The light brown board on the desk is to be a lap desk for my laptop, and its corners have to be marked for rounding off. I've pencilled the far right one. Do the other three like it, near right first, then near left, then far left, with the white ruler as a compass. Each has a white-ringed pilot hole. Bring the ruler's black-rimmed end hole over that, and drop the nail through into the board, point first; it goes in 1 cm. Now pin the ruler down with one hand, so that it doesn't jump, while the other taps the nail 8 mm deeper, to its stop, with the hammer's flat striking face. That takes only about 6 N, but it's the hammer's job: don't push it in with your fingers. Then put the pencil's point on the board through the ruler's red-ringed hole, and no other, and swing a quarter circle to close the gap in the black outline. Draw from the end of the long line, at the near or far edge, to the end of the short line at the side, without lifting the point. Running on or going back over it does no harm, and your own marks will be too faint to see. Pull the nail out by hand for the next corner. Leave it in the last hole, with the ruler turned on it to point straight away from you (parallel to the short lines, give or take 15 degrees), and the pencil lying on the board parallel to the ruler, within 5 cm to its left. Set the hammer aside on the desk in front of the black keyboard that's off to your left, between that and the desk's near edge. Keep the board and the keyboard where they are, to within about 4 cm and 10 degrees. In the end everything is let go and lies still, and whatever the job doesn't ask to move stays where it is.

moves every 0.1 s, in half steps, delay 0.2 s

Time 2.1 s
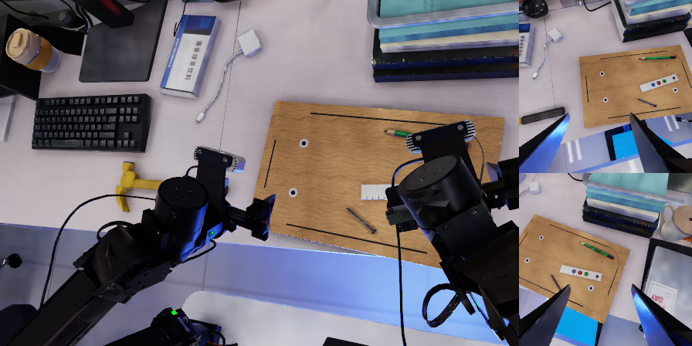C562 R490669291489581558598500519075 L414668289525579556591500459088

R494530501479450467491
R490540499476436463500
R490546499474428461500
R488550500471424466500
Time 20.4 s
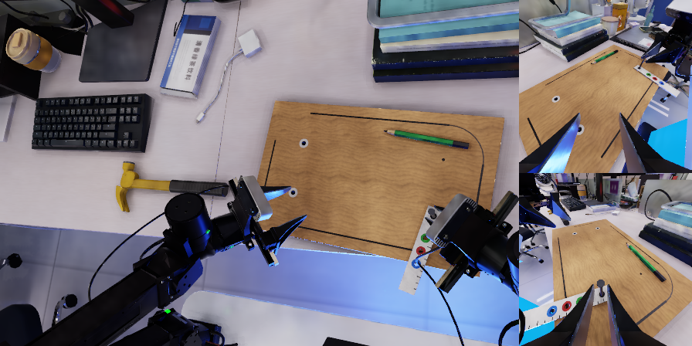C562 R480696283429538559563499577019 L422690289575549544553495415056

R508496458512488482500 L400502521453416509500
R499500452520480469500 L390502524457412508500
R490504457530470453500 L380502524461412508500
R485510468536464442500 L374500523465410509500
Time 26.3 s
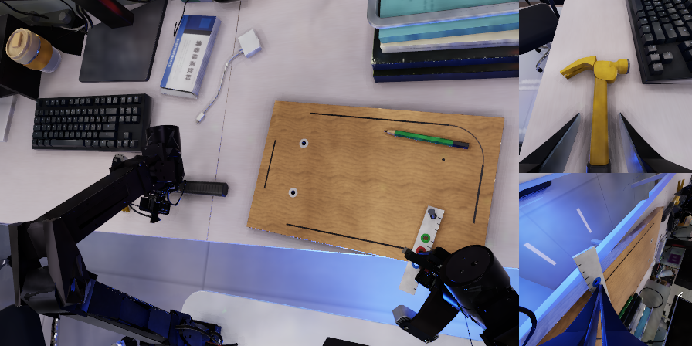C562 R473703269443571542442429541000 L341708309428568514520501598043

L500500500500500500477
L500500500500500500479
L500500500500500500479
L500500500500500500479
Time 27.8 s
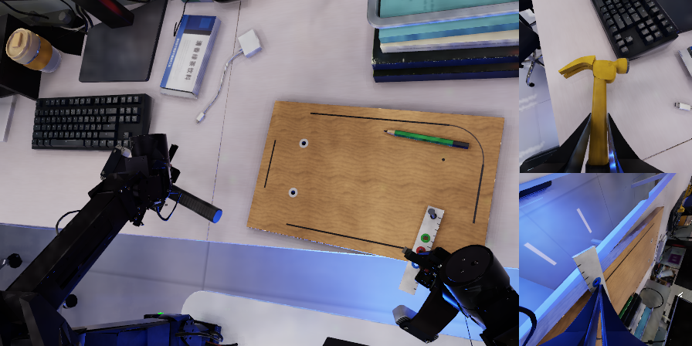C562 R473703269443571542442429541000 L354694304445576534560507580022

L565456505501566506490
L569456504503566508490
L574456505505566507490
L578454507507566509490
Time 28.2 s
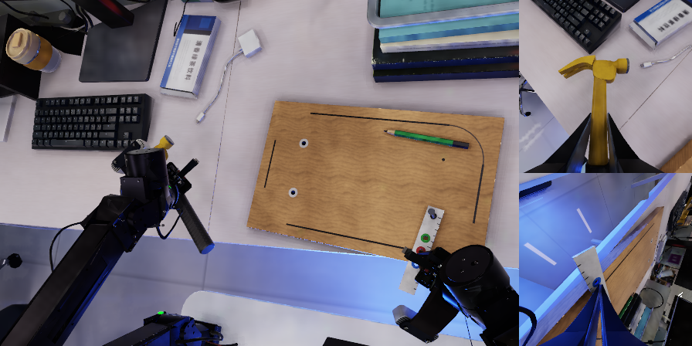C562 R473703269443571542442429541000 L365689301464578550587510547022

L581456504510566511490
L583456504514566510490
L586456506516564510490
L588454507520564511490
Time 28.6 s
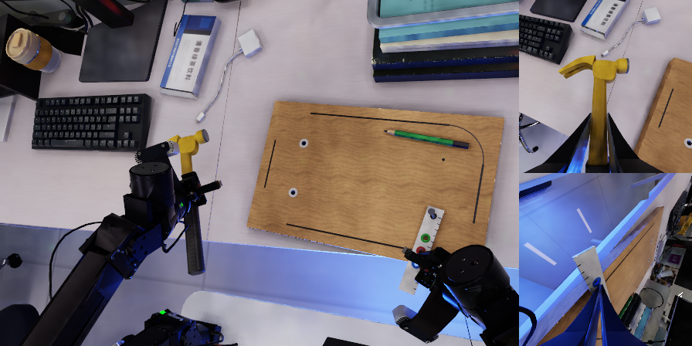C562 R473703269443571542442429541000 L379684299485577562599514506022

L592454507524564511490
L592452509526562510490
L595450510530562510490
L596450510532562510490
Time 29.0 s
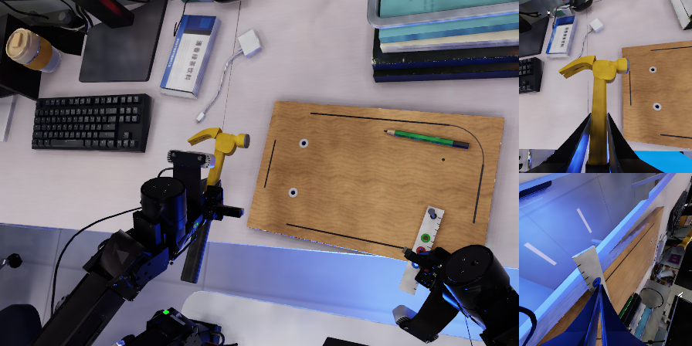C562 R473703269443571542442429541000 L392681297504574567593521471022

L596448508534560509490
L596448508537560507490
L596448510539558506490
L598446508541558506490
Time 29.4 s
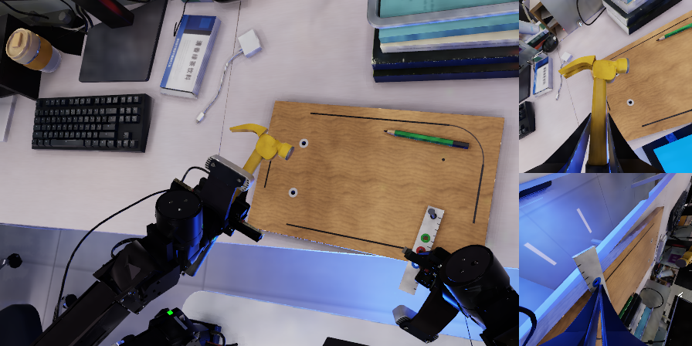C562 R473703269443571542442429541000 L408678295528567569569536437022

L598444508545558505490
L596444508547558503490
L592444507549556503490
L592442505551556501490
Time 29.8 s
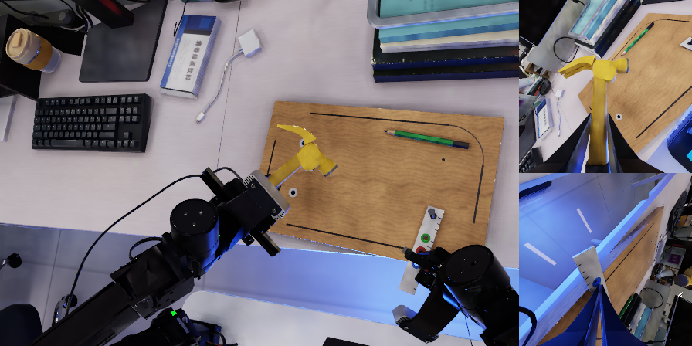C562 R473703269443571542442429541000 L422676295547560565538553424022

L590442505554554498490
L590440505556554498490
L585440504558552496490
L581438502560552495490
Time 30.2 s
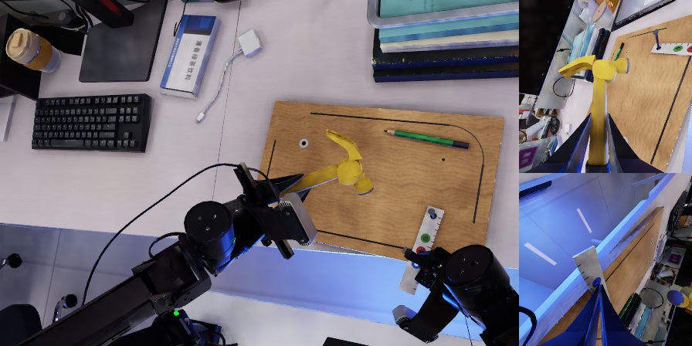C562 R473703269443571542442429541000 L436675295564551557507571430022

L577438501564552493490
L573438499565550490490
L567438500567550488490
L561440499569548488490
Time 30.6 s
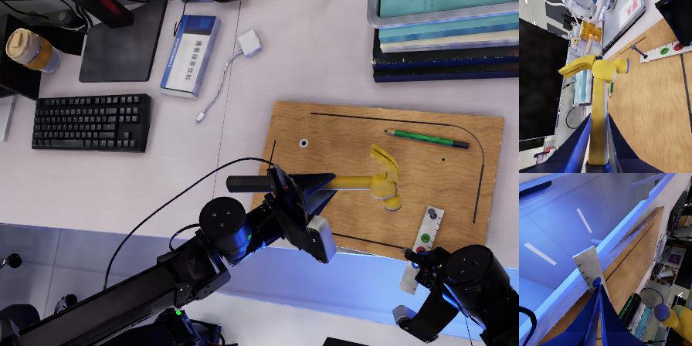C562 R473703269443571542442429541000 L447675295579541546483586453022

L556444498569544486490
L556448496566542484490
L546452497552532482490
L538450498542522482490
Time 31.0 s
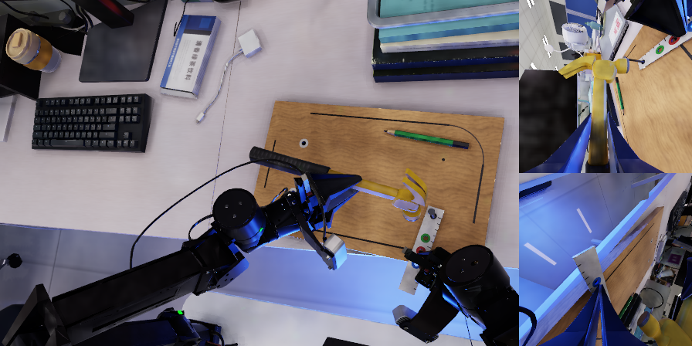C562 R473703269443571542442429541000 L457676295589531533472595486022

L525442502531512479490
L517438504523508480490
L515438504519506481490
L515440504517504481490
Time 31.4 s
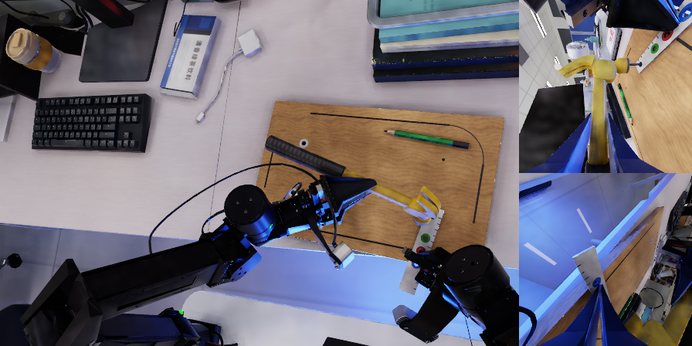C562 R473703269443571542442429541000 L460677295592528528472596497022

L515440504517504481490
L513440504517504481490
L513442504515504482490
L511450506514502484490
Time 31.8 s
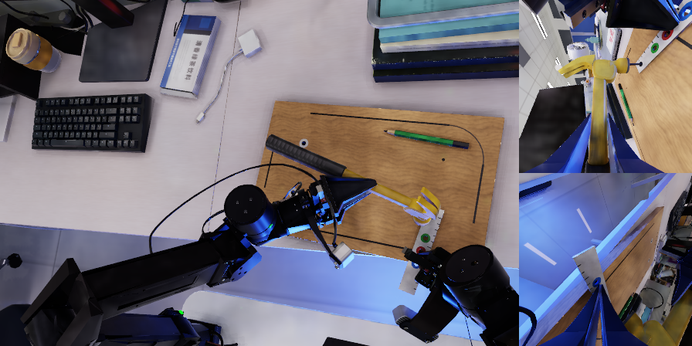C562 R473703269443571542442429541000 L460676295592526528473596499022

L503468508509498491490
L496496501
L496508499
L498508498
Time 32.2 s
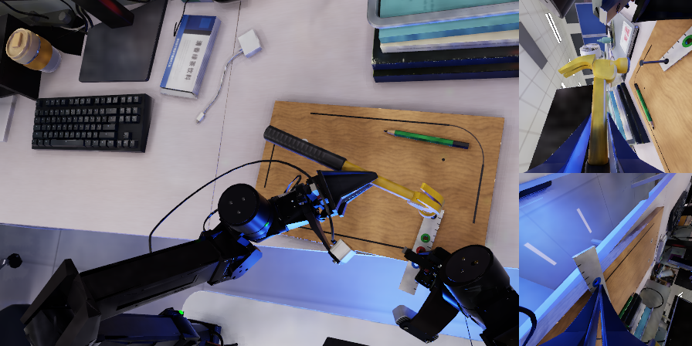C562 R473703269443571542442429541000 L462668296595517528481598507022

L498508500
L498504500
hold
hold
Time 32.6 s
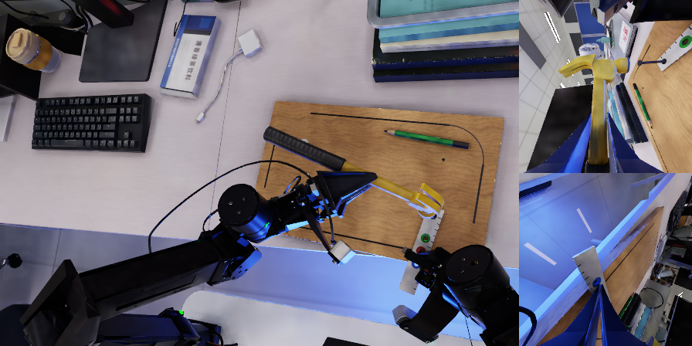C562 R473703269443571542442429541000 L462669296594518528480598506022

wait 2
L500534502
R502502498 L503568504
L502522502
L502450500
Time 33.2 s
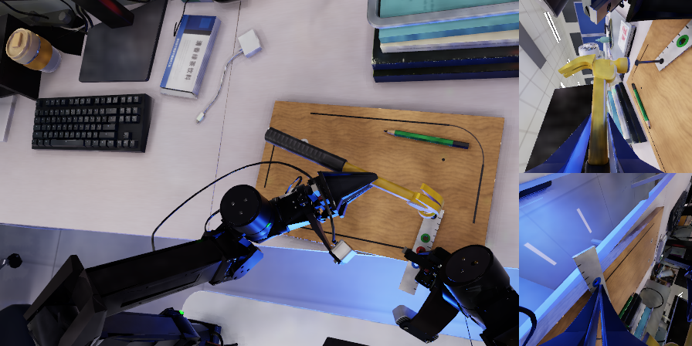C562 R473703269443571542442429541000 L462676296594518529479598505022

L500490500
L502554502
L500532498
L499452496
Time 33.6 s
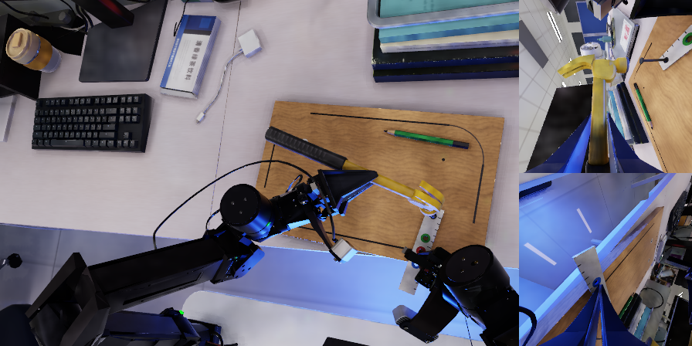C562 R473703269443571542442429541000 L462675297594517529481598506022

L502484500
L504560501
L499584496497502505490
L497536494
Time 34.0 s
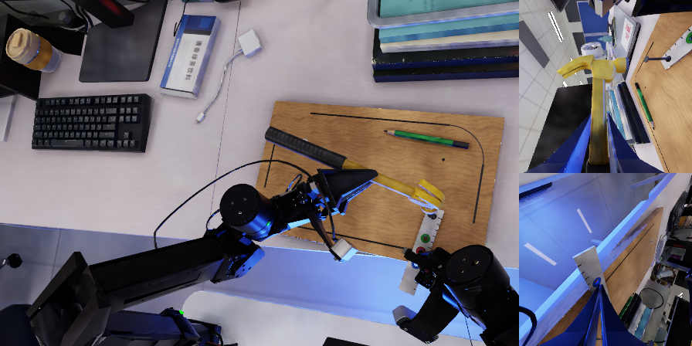C562 R473703268443571542442429541000 L462676297594516529481598506023

L499468496
L499422496
L502432500
L502472502
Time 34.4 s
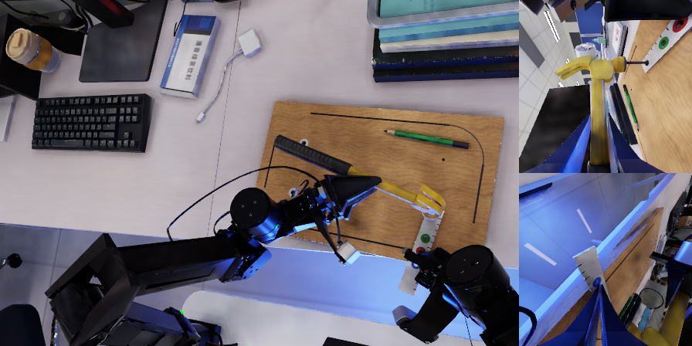C562 R473703268443571542442429541000 L462673296594518528480598504023

L502516498497500507490
L500516498499500506490
L502506498
hold
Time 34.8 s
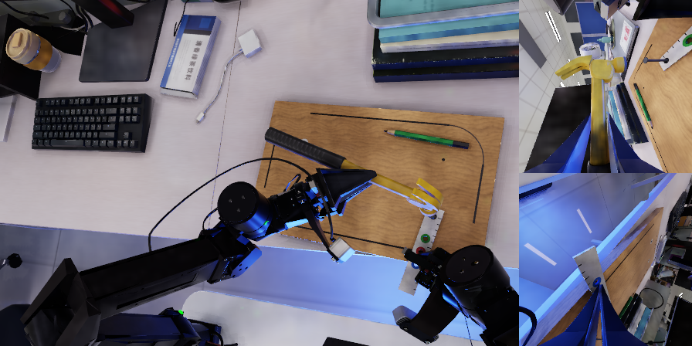C562 R473703268443571542442429541000 L462669296594518528480598505023

hold
hold
hold
hold
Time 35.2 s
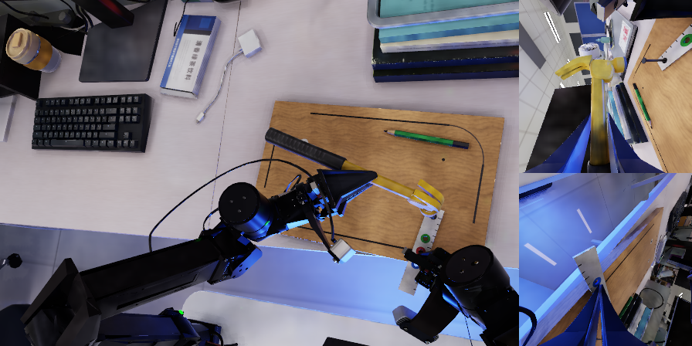C562 R473703268443571542442429541000 L462669296594518528480598506023

hold
R500502500500500500528 L494490501496496499490
R500502500500500500528 L486480504492494499490
R504504499500500498520 L475474506476484500490
R509514493495502495505 L465472507463474497490
R510504499493504495500 L457484510451464497490
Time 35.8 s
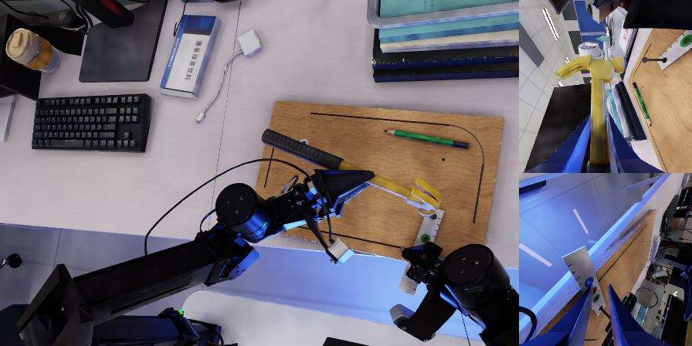C562 R471701270440568543444426538025 L460667296593519531480598500023

R511490504491506495500 L457494508447460496490
R511476519478522503500 L453506509445458494490
R509462531469536513500 L449508510445456494490
R502458542461554524500 L443508512446454492490
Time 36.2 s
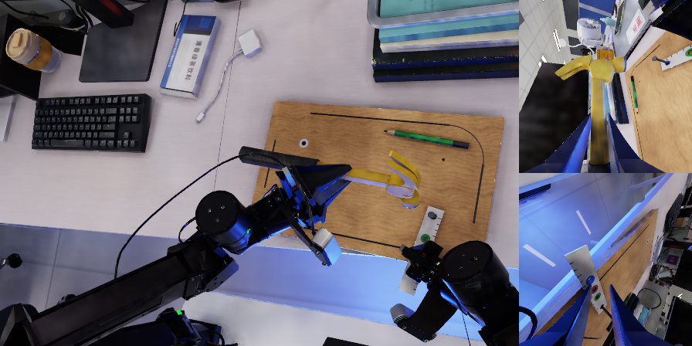C562 R473701269444573539444432546027 L452665297585528545486594468023

R493454550458564532500 L439506513448452489490
R489456552455572535500 L435506514452450487490
R488456554455574535500 L431506514455450484490
R490458558457576535500 L427510515457448484490
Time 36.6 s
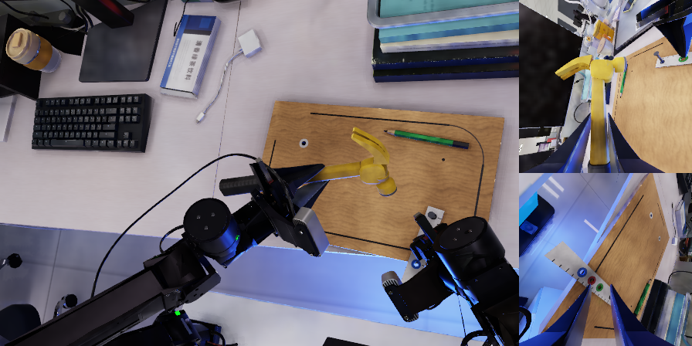C562 R475698273449579534475448582027 L441667297571540558504580440023

R491460560457576535500 L423512515457446484490
R491460562459576534500 L419512516459444484490
R489460562461576534500 L417516514461442483490
R487462563460578532500 L413518515465440485490
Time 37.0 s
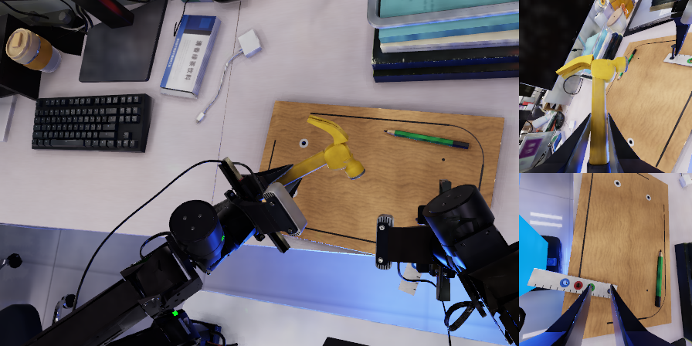C562 R476695279453583531524478595027 L428669297556550566532561428023

R487462565460578532500 L411520513467440485490
R489464566462580532500 L407522514469438484490
R489466566462580532500 L405522512471436484490
R489466564464580530500 L403526512475436483490
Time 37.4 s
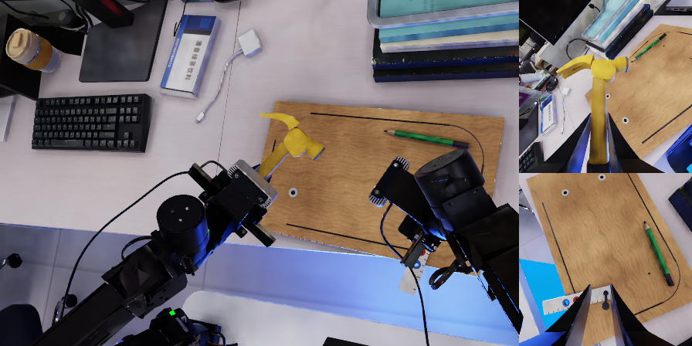C562 R475693287456586527567511573027 L413673298537559572562542434023

R487466565464580530500 L401526513478434485490
R489468564466582527500 L400526511480434485490
R489470566466582527500 L400530509480434487490
R489472564467582525500 L400530509482432488490
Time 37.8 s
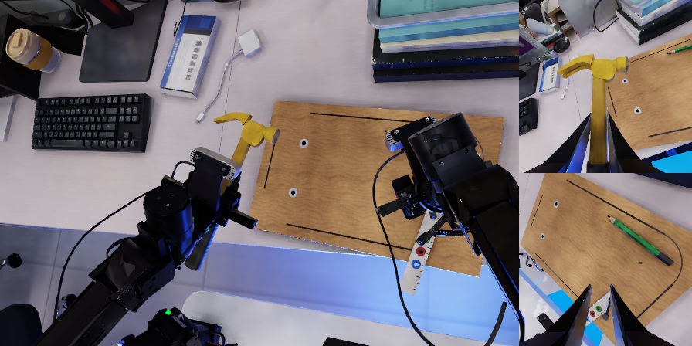C562 R475692294459588524590536525027 L398677300515566574587526459023

R491474564467584523500 L400530507484432488490
R491474562467584523500 L400532505486430490490
R493476562469586521500 L402532504489430492490
R492478558471586520500 L401532502491430493490
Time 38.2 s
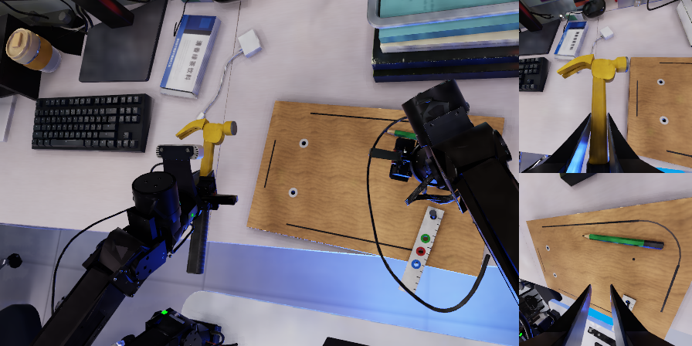C562 R474691302462590519584543467027 L383682302493572569599515494023

R492478556470586518500 L401530502493430495490
R494480555470586517500 L405530502495428497490
R496482553470588517500 L407528501500428498490
R497486549472588514500 L409528499502428500490
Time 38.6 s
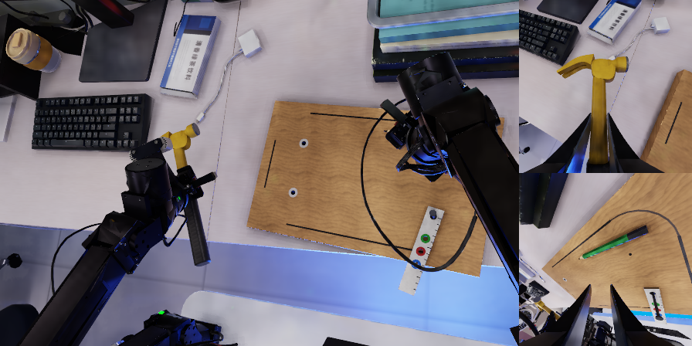C562 R473691308464592515551533420027 L369688304471576558594509534023

R495486547471588512500 L411528497502428502490
R494488543473586510500 L416526494503428506490
R496490541475584510500 L420526492505428507490
R497490537485564508500 L424526489506426511490
